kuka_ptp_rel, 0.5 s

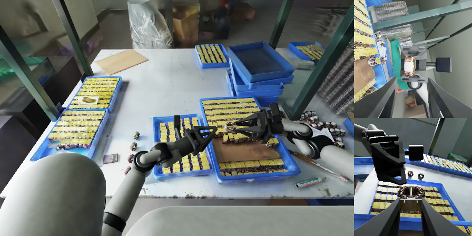R joints -7 52 -24 -90 39 -38 -73, 463 -135 198, 5 100 -7, 97 -3 25, 24. L joints 18 24 -15 -118 83 42 -21, 445 -49 193, 44 -89 14, -26 3 97, 37. Torso joints 643. Base. Camera 64 64 643, 71 1 -71, 0 -100 -1

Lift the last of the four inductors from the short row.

R: PTP_REL {A1 1.04, A2 -3.35, A3 0.32, A4 1.92, A5 1.42, A6 -1.62, A7 -2.10}
R: GRIP(17.7)
L: PTP_REL {A1 -0.70, A2 -2.00, A3 -1.89, A4 1.01, A5 -1.22, A6 -0.78, A7 1.06}
L: GRIP(37.9)
